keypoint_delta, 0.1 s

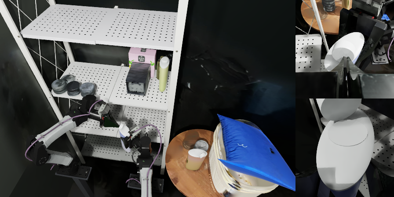R -131 1022 654, -71 0 70, 70 1 71, 49. L -170 935 664, 95 20 -22, -23 -1 -97, 0. Camera 1234, 0 73 68, 100 0 0

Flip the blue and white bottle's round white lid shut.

R500500500530501531470499470 L513490501500505504500505505
